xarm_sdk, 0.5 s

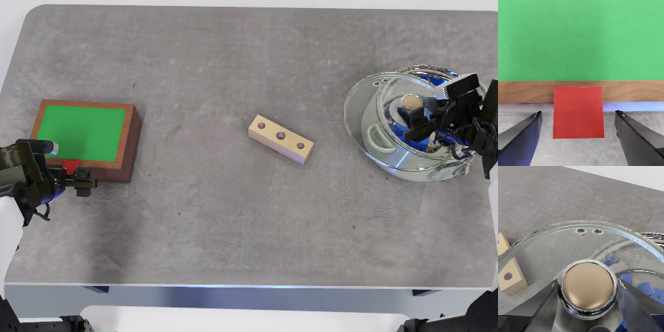R 432 -310 217, 70 40 -60, 47 -88 -5, 46. L 341 379 69, 57 -3 -82, -5 -100 0, 60. Camera 2 1 882, 41 0 -91, 1 -100 1
right.set_servo_cartesian([431.6, -309.7, 216.5, -175.5, -53.3, 24.3])
right.set_gripper_position(443)
left.set_servo_cartesian([340.8, 378.6, 69.1, 179.9, -34.5, -2.7])
left.set_gripper_position(577)

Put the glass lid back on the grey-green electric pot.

right.set_servo_cartesian([462.7, -361.3, 253.6, -179.4, -59.2, 24.6])
right.set_gripper_position(5)
left.set_servo_cartesian([340.8, 378.6, 69.2, 180.0, -34.5, -2.7])
left.set_gripper_position(583)
